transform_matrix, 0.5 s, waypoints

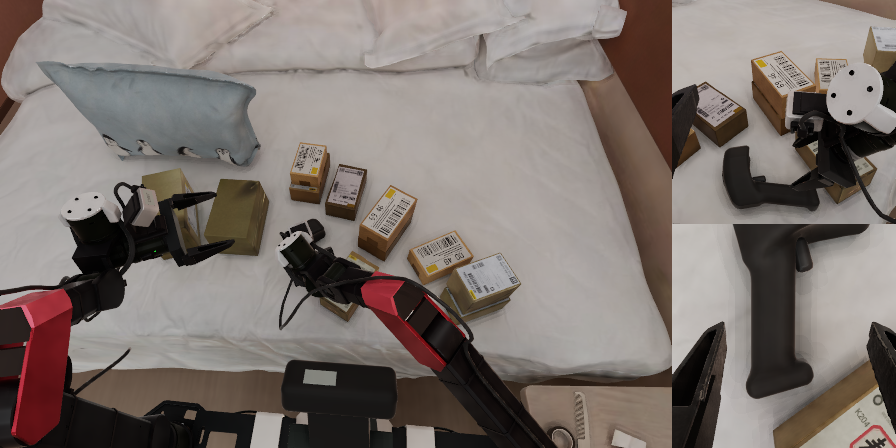R 394 103 112, 62 24 -74, 44 -90 8, 61. L 333 232 369, 47 -88 -9, -88 -48 1, 100. Camera 3 -6 919, 52 6 -85, 8 -100 -2
right matrix: 0.648 0.436 0.625 0.394 0.374 -0.896 0.239 0.103 0.664 0.079 -0.744 0.112; gripper: 0.061
left matrix: 0.049 -0.880 0.473 0.333 -0.074 -0.476 -0.876 0.232 0.996 0.008 -0.088 0.369; gripper: 0.100

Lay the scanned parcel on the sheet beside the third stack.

right matrix: 0.651 0.434 0.623 0.389 0.371 -0.898 0.238 0.094 0.662 0.076 -0.745 0.149; gripper: 0.062
left matrix: 0.048 -0.880 0.473 0.333 -0.075 -0.476 -0.876 0.232 0.996 0.006 -0.089 0.369; gripper: 0.101
